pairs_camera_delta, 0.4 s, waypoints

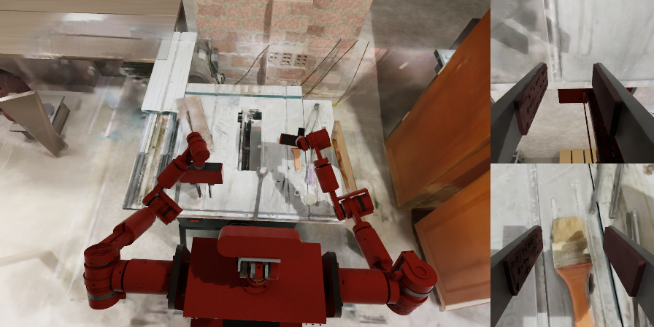R 237 -107 1303, 12 -13 98, 98 17 -9, 51. L -163 125 1183, 2 68 73, 100 3 -5, 37. Camera 1156, 1 -48 -88

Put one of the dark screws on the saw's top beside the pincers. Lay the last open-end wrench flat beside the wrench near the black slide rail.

R: position x=-34 y=+90 z=-31 rotation rx=-24.4 ry=-9.1 rz=-8.5 grip=-17 | L: position x=+104 y=+31 z=-17 rotation rx=-2.8 ry=+3.3 rz=+0.7 grip=+5
